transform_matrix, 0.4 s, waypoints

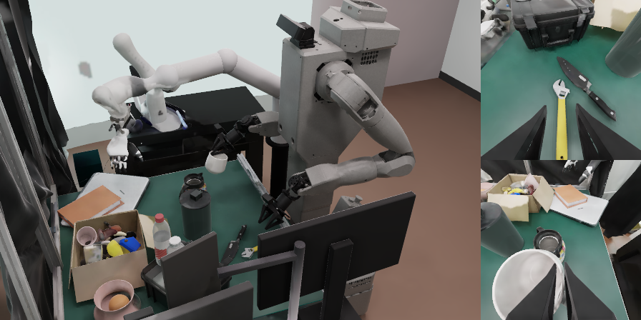R 408 -196 226, 85 4 -52, 5 -100 1, 12. L 324 233 129, 76 18 -62, 24 -97 0, 41. Camera 873 1507 1388, -27 -78 -56, -94 33 0
right matrix: 0.517 0.052 0.854 0.408 0.032 -0.999 0.041 -0.196 0.855 0.006 -0.518 0.226; gripper: 0.012
left matrix: 0.603 0.239 0.761 0.324 0.151 -0.971 0.185 0.233 0.784 0.004 -0.621 0.129; gripper: 0.041

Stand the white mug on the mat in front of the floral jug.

right matrix: 0.646 0.041 0.762 0.382 0.021 -0.999 0.035 -0.178 0.763 -0.006 -0.647 0.167; gripper: 0.000
left matrix: 0.604 0.239 0.761 0.324 0.150 -0.971 0.185 0.233 0.783 0.002 -0.622 0.128
